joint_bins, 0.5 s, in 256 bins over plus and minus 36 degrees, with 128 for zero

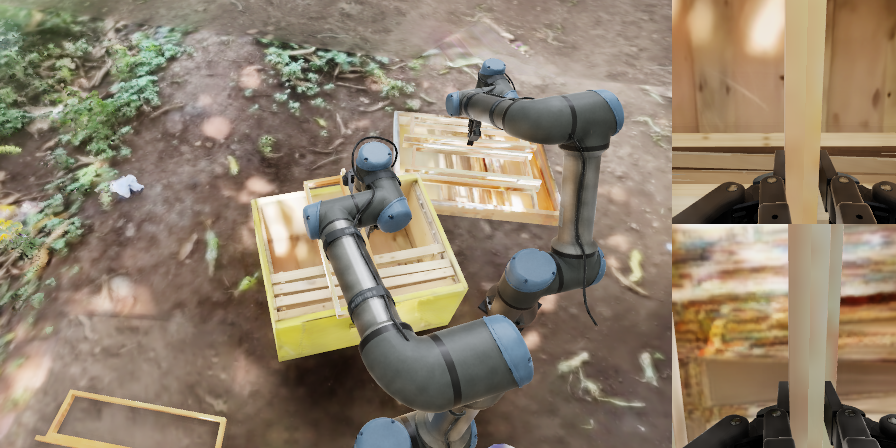R joints -123 -119 -92 -60 92 108, 465 -757 72, 1 4 -100, -61 79 3, 23. L joints -119 -90 -99 -78 92 3, 375 -48 267, 7 0 -100, -54 -84 -3, 23. Camera -124 580 1349, 42 -44 -79, -73 -69 0

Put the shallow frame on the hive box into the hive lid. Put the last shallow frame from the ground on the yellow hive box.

136 152 126 108 128 119 113 144 140 144 100 126 134 110
